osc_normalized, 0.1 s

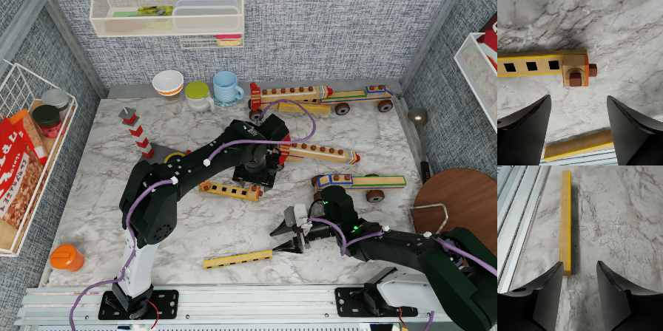R 144 -52 70, -11 96 -26, 99 12 4, 38. L 304 -1 91, 26 -8 -96, -26 -97 1, 61. Camera -117 3 859, 54 1 -84, -1 -100 -2

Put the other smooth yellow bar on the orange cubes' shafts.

[0.001, 0.006, -0.007, 0.000, 0.000, 0.000, 0.12, 0.000, 0.000, 0.000, 0.000, 0.000, 0.000, -0.45]
